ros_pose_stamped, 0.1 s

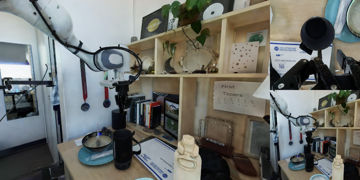R 526 41 284, 1 0 -100, 9 100 0, 35. Camera 164 -482 484, 65 75 -12, 76 -65 -1
pose: {position: {x: 0.5263, y: 0.0409, z: 0.2843}, orientation: {x: 0.044, y: 0.999, z: -0.001, w: 0.005}}
gripper: {position: 0.0348}

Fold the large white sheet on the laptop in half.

pose: {position: {x: 0.5679, y: 0.0536, z: 0.2693}, orientation: {x: 0.055, y: 0.998, z: -0.002, w: 0.005}}
gripper: {position: 0.0349}
